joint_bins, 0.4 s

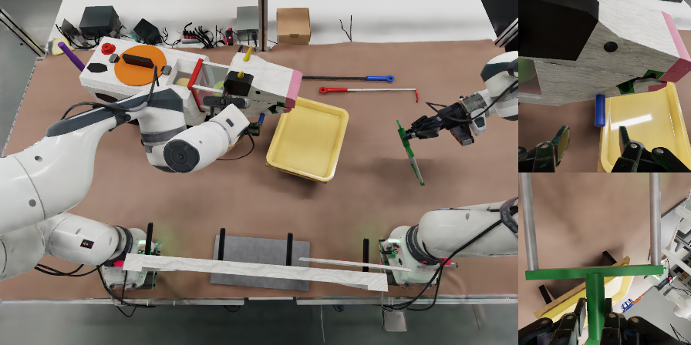R joints -5 -2 -20 -141 42 95 75, 358 -497 216, -18 82 -54, -79 21 58, 20. L joints -16 -20 -39 -143 41 164 -86, 338 53 335, 60 -35 -72, -24 -94 26, 53. Camera -85 10 1040, 35 2 -94, 0 -100 -2

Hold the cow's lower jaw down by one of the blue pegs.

133 138 134 133 160 121 157 1 157 135 103 134 139 133 118 161
